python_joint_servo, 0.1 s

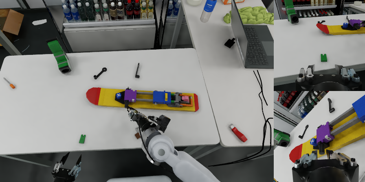R joints -48 69 -17 109 85 -5 48, 513 62 66, 74 44 -50, -7 -70 -71, 25. L joints 142 -35 -50 -133 -45 -4 -18, 303 309 48, 84 -16 -53, -18 -98 0, 56. Camera 168 37 896, 47 -1 -88, -3 -100 0
right.servo_j([-0.840, 1.196, -0.304, 1.903, 1.490, -0.088, 0.840])
right.gripper.move(0.025)
left.servo_j([2.485, -0.604, -0.878, -2.314, -0.793, -0.064, -0.306])
left.gripper.move(0.056)

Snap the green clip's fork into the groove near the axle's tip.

right.gripper.move(0.023)
left.servo_j([2.444, -0.583, -0.846, -2.298, -0.801, -0.055, -0.321])
left.gripper.move(0.055)
